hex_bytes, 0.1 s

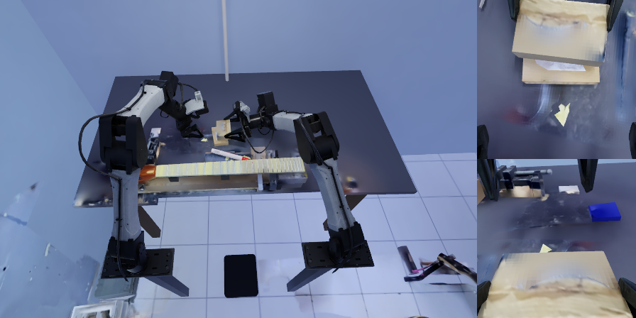R -42 782 660, -97 25 -7, -7 3 100, 87. L -153 748 643, 56 82 12, 22 -1 -98, 98. Camera 838, 0 84 55, 100 0 0

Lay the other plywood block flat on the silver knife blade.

8008068208308277FC3FB800800800800800800000
